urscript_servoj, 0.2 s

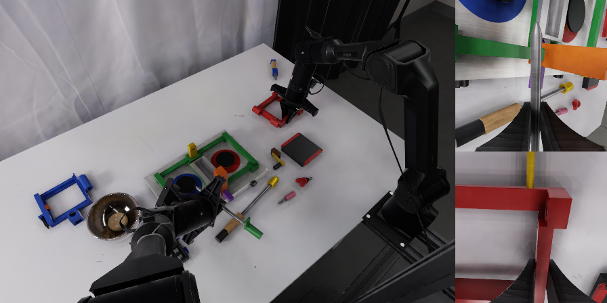R joints -16 125 -88 13 63 68, 407 -318 22, -3 19 -98, -99 -13 0, 10. L joints -25 96 -40 -83 36 35, 267 53 80, 18 -68 -71, 15 -69 71, 8. Camera 0 227 697, 49 -37 -79, -60 -80 0
servoj([-0.2740, 2.1861, -1.5408, 0.2244, 1.0956, 1.1832]) # right
rq_move(230) # right
servoj([-0.4434, 1.6806, -0.6932, -1.4445, 0.6247, 0.6101]) # left
rq_move(235) # left

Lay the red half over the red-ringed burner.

servoj([-0.2711, 2.1348, -1.5729, 0.2101, 1.1504, 1.2077]) # right
rq_move(255) # right
rq_move(255) # left
